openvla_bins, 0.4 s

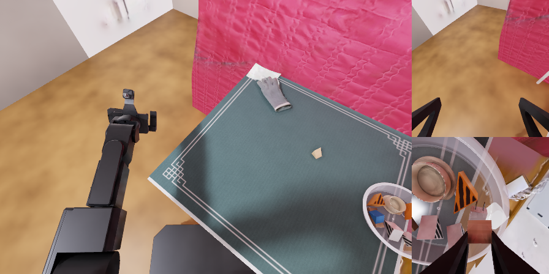R 696 271 544, 1 50 87, 97 20 -13, 28. L -240 -83 644, -9 -45 89, 99 6 13, 99. Base. Camera 667, 1 -50 -87

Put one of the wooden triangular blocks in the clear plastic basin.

125 133 132 128 127 131 41 128 128 128 128 128 128 253 128 128 128
